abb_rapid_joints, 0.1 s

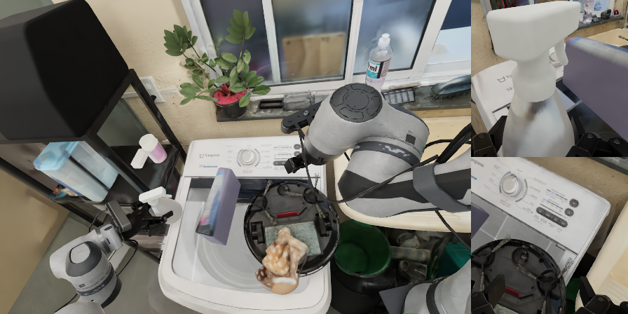R joints 35 -27 -13 -166 -31 160 38, 389 -156 408, 40 8 -91, 19 -98 0, 88. L joints -66 -80 119 -150 13 161 109, 463 335 281, 50 -80 -32, -86 -51 -8, 76. Camera -18 -19 998, 65 8 -76, -16 -96 -23
T_ROB_R: MoveAbsJ [35.0,-27.1,-13.3,-165.9,-31.0,160.4,37.6], vmax, fine, tool0;
T_ROB_R: g_MoveTo 88.4;
T_ROB_L: MoveAbsJ [-66.2,-80.2,118.7,-150.1,13.3,161.2,108.8], vmax, fine, tool0;
T_ROB_L: g_MoveTo 76.0;

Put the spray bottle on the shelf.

T_ROB_L: MoveAbsJ [-61.2,-77.7,116.4,-147.5,12.1,152.3,108.2], vmax, fine, tool0;
T_ROB_L: g_MoveTo 35.6;
